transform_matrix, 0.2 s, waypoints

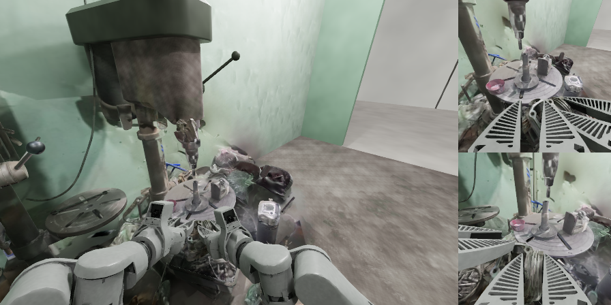R 495 96 52, 75 48 -46, 53 -85 -1, 35. L 485 165 80, 85 -15 -51, -17 -99 0, 39. Base. Camera 28 25 546, 91 -1 -42, 0 -100 1
right matrix: 0.394 0.532 0.750 0.495 0.233 -0.847 0.478 0.096 0.889 -0.013 -0.458 0.052; gripper: 0.035
left matrix: 0.499 -0.172 0.849 0.485 -0.086 -0.985 -0.148 0.165 0.862 0.001 -0.507 0.080; gripper: 0.039
base: 0.000 0.000 0.000

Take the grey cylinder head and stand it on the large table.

right matrix: 0.394 0.532 0.750 0.494 0.233 -0.847 0.478 0.097 0.889 -0.013 -0.458 0.052; gripper: 0.000
left matrix: 0.493 -0.156 0.856 0.486 -0.079 -0.988 -0.135 0.173 0.866 -0.001 -0.500 0.084; gripper: 0.040
